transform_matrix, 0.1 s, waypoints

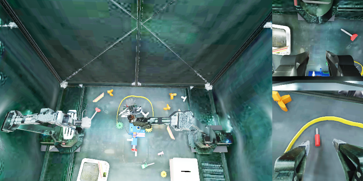R 226 53 62, 77 21 -60, 26 -97 0, 40. L 3 339 280, 1 -12 -99, 100 2 1, 33. Camera -226 20 1231, 44 -2 -90, 1 -100 2
right matrix: 0.581 0.261 0.771 0.226 0.158 -0.965 0.208 0.053 0.799 0.001 -0.602 0.062; gripper: 0.040
left matrix: -0.015 1.000 0.009 0.003 0.993 0.016 -0.116 0.339 -0.117 0.007 -0.993 0.280; gripper: 0.033

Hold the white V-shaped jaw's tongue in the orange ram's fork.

right matrix: 0.585 0.257 0.769 0.234 0.166 -0.966 0.197 0.057 0.794 0.012 -0.608 0.046; gripper: 0.037
left matrix: -0.014 1.000 0.008 0.002 0.996 0.015 -0.086 0.336 -0.086 0.007 -0.996 0.274; gripper: 0.034
